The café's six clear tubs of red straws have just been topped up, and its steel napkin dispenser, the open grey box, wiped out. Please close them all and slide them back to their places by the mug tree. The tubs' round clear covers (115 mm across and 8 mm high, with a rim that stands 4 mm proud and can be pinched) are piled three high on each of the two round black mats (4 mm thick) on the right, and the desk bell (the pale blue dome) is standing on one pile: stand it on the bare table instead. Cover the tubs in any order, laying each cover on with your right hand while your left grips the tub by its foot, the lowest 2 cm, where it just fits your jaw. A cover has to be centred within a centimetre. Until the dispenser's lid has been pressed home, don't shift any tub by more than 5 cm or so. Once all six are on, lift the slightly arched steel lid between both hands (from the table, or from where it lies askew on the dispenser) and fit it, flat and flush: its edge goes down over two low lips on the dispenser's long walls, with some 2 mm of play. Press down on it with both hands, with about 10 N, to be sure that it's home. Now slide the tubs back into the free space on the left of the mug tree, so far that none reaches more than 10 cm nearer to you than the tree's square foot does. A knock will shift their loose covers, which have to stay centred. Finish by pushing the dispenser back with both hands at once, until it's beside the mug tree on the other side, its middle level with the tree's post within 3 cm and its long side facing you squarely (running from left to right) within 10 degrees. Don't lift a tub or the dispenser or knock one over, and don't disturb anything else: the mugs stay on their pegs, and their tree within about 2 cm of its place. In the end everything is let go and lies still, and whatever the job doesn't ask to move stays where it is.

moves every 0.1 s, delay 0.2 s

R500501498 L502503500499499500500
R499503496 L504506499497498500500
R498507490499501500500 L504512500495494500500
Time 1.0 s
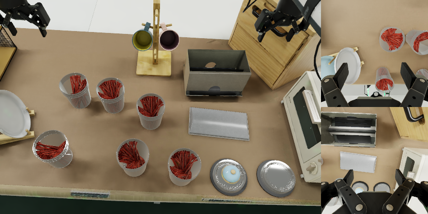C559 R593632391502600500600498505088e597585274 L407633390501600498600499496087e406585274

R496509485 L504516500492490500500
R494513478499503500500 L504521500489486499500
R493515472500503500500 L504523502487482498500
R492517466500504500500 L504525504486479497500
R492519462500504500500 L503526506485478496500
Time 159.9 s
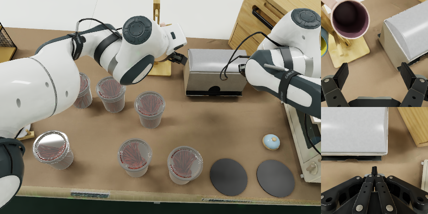C559 R587673388500596528600499502000e599580255 L516665403528580553589500454087e426590280

R498533483502501500500 L459494466503521500500
R498533487 L460494467503521500500
R498534490 L461494467504521500500
R499533496502501500500 L462494467503521500500
R499532500 L462495466502521500500
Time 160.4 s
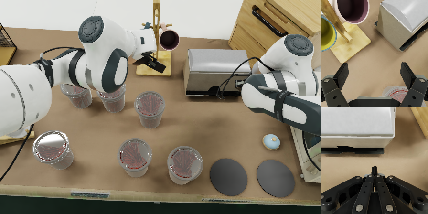C559 R586687381500596529600500502000e600580254 L500664395543579544573499432087e417585269

R499528504 L462494467501521500500
R499523506 L462494469501522499500
R499517507 L463495472501522499500
R499511507 L464496476502522498500
R499506505 L465499481502522498500
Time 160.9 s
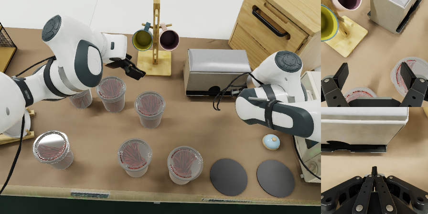C559 R586697381500595531600499503000e598581259 L487664389551578536557500418087e412583262

R499501504 L466500485501522497500
R499498504 L466502490501522497500
R498497503 L467501495501522497500
R498497503 L469500500502522496500
R498497503 L470501504502522496500
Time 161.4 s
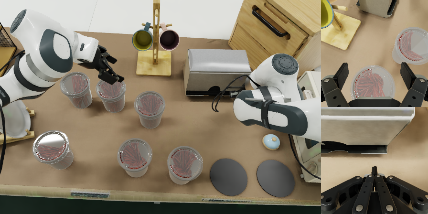C559 R586701382501595531600498502000e597581261 L470667385559578521533500406087e408582261

R498497503 L471503507501522496500
R499498502 L471504508501522496500
L470504509501522496500
L469505510501522496500
L467505510501522497500
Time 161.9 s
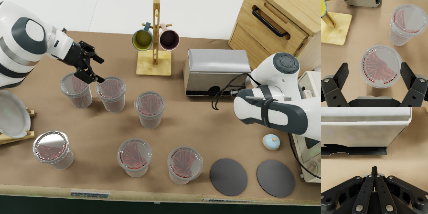C559 R586700382500595531600500501000e597581261 L457669385564576508512500401087e406583266

L466505509501522498500
L465505509501523498500
L465505509500523498500
L464505509500523498500
L463506509500523498500
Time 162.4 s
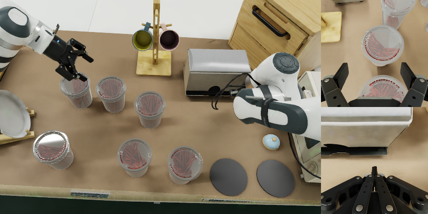C559 R586700383500595531600500501000e597581262 L443673389567574491487500401087e406588281

L463506509500523498500
L462505509500523498500
L462505509500523498500
L464504509500522498500
L472502508500518499500
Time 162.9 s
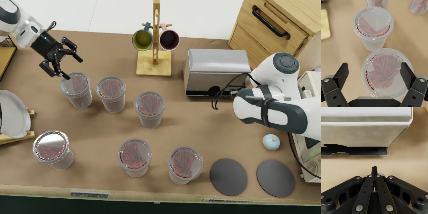C559 R586700383500595531600500501000e597581262 L429676392564572475464500407087e404596295

L477501507500516499500
L481499505500514499500
L483497503500513498500
L485496502500511498500
L486496501500510498500
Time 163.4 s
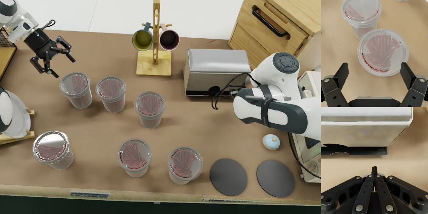C559 R586700382500595531600500501000e597581262 L419679395559572464449499414087e401604306

L488496501501510498500
L489496500501510498500
L490495500501509498500
L491495499500508498500
L491494499500507498500
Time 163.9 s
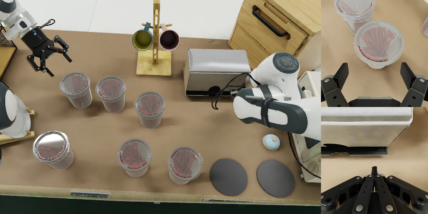C559 R586700382500595531600500501000e597581262 L415680396557572460443499418087e400609311

L494494499500506498500
L496494498501506498500
L497493497501505498500
L498493497501505498500
L498492496500504498500
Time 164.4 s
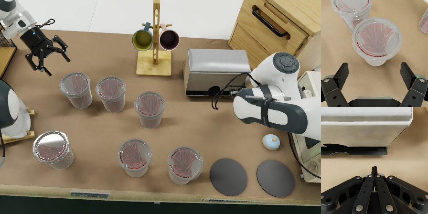C559 R586700382500595531600500501000e597581262 L413681397556571458440499420087e399612313

L498494497500503499500
L498496498
hold
hold
hold
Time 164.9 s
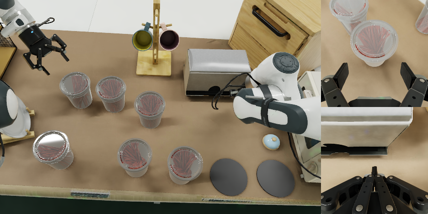C559 R586700382500595531600500501000e597581262 L412679396555571456437500422087e398613314

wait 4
L501504500
L502507500
L504516499
L506525498
L509537496
L511546494
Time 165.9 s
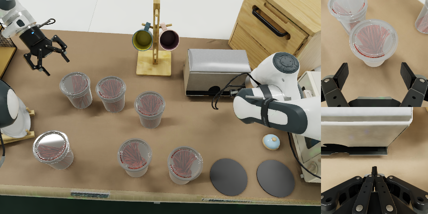C559 R586700382500595531600500501000e597581262 L412681396555570455437500423087e398613314

L514551492
L512541493
L512537492
L511535492
L512535491
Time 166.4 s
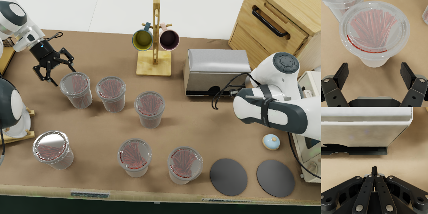C559 R586700382500595531600500501000e597581262 L415695394555569454436499423087e399614315

L513535489
L515530488
L516526487
L516522487
L516518486503499501500
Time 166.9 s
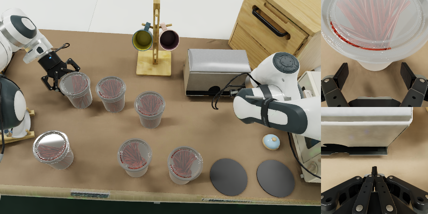C559 R586700382500595531600500501000e597581262 L419707391555569453436499423087e401614315

L515513487503498501500e502484487
L513509487503498501500e500483486
L509505489502498501500
L504501491502497501500
L502500492502497501500
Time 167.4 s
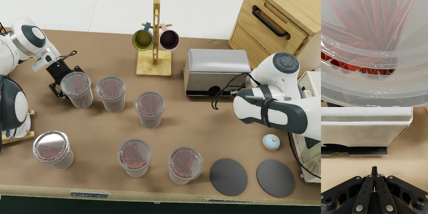C559 R586700382500595531600500501000e597581262 L424714388554570453435500424087e403614315

L502499493502497501500
L503499493502497501500
L504499493502497501500
L504499493502497501500
L504499492502497501500
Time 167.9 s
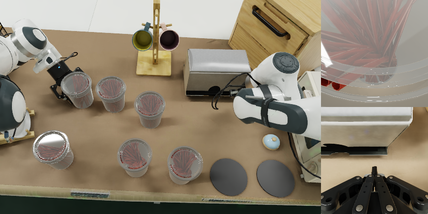C559 R586700382500595531600500501000e597581262 L425714387555569453435500424087e403613314

L503500493502497501500
L503500494502497501500
L502500495502497501500
L502500495502497501500
L502499496502497501460
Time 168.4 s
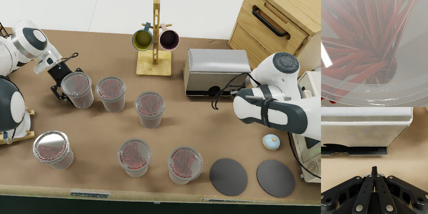C559 R586700382500595531600500501000e597581262 L426714386555569453435500424087e403611313

L502499495501497501460
L502499494500498501460e495493493
L502500495499499500460e495496496
L501500499499497500460
L498501503499496501490
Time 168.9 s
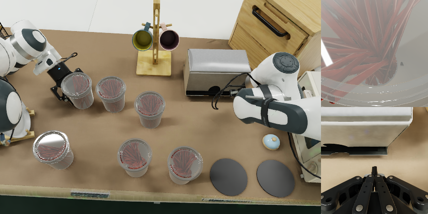C559 R586700382500595531600500501000e597581262 L427714385555571456436502423085e403609311

L497501509499493501490
L497500513499491500490
L498499519499488500490
L499500524499486499490
L499500530499486499490
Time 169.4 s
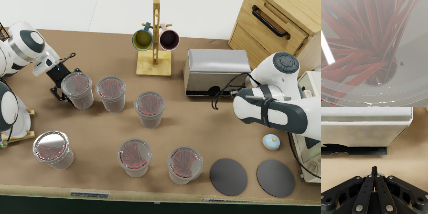C559 R586700382500595531600500501000e597581262 L426714386557572459441501419085e401608310

L499501535499486498490
L500502541499487498490
L501504546499489498490
L503505550499492499490
L506506551499494499490
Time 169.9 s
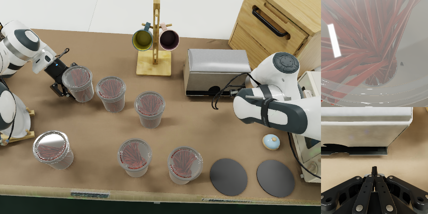C559 R586700382500595531600500501000e597581262 L425713395562572469455501411085e400609311

L510507552498496498490
L513507552498498498490
L517506553498496498490
L520505553497494497490
L523505553497492497490
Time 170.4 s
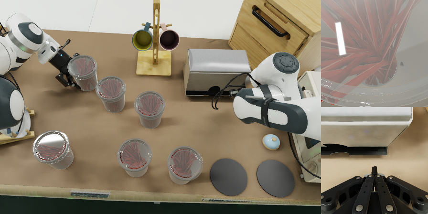C559 R586700382500595531600500501000e597581262 L428713408564573475461502408085e400616316

L518505540497494497490
L517505536498491498490
L517505534498488498490
L518503537498483498490
L520502538499479499490
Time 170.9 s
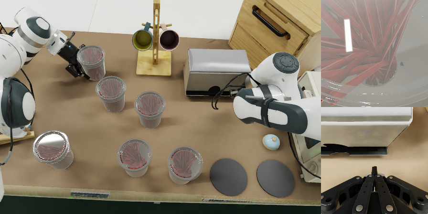C559 R586700382500595531600500501000e597581262 L435713423567572482473501404085e401626323

L522503537499478499490
L522504534498478499490
L523505531498481498490
L521504530498483498490
L516504521498489499490
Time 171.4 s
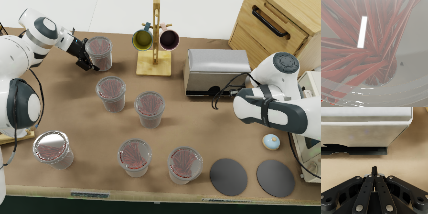C559 R586700382500595531600500501000e597581262 L441713436570572500498502400085e403627323

L514505520498492499490
L513507521499493499490
L513507522499494498490
L513508522499496498490
L513508521499498498490
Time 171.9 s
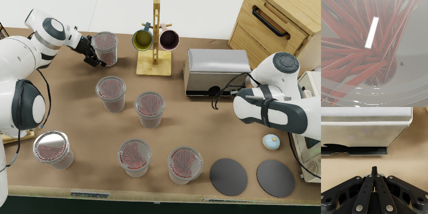C559 R586700382500595531600500501000e597581262 L446713442569572509512501401085e406627323

L512508521
L511508520
L511508519
L511508517
L511508514
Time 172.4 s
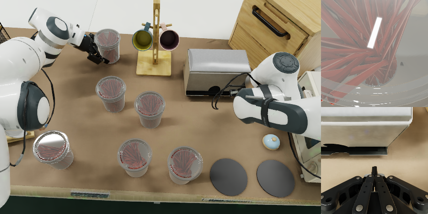C559 R586700382500595531600500501000e597581262 L448713447569572511515501401085e407631325

L510508511
L509508508
L508507505e499518506
L508507503
L507507502
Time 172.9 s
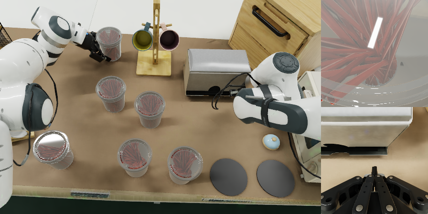C559 R586700382500595531600500501000e597581262 L450713450569571513517502401085e408635326

L504507503
L502505503
L501501504
L500502504
L500502504
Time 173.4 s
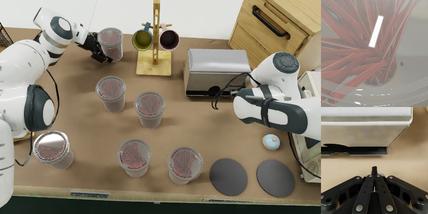C559 R586700382500595531600500501000e597581262 L451714450570571511516500401085e408637327

L500502503
L500502503
L500502502
L500502502
L500502501
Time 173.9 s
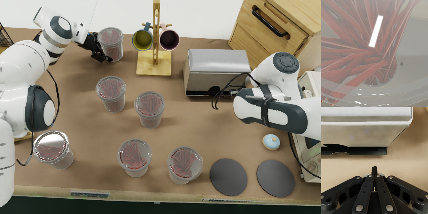C559 R586700382500595531600500501000e597581262 L452714451570570510515499401085e407639328

hold
hold
hold
L500501501501499501514
L500500501
hold
